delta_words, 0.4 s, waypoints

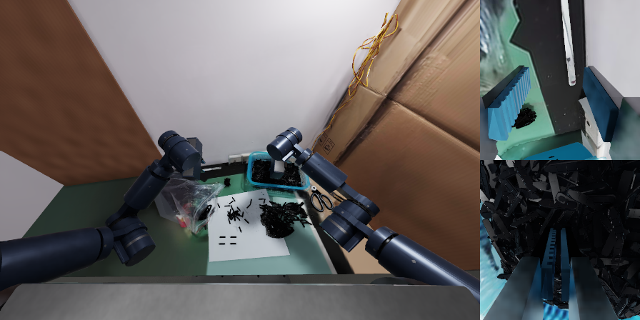R 162 653 458, -6 97 23, -17 22 -96, 4. L -180 596 434, 8 93 37, 0 -37 93, 39. Base. Head 0 51. Camera 703, 0 78 62, 100 0 0

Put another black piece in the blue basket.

R left 1 tipaway 0 open 12 L right 0 open 1 B500500500 E500500
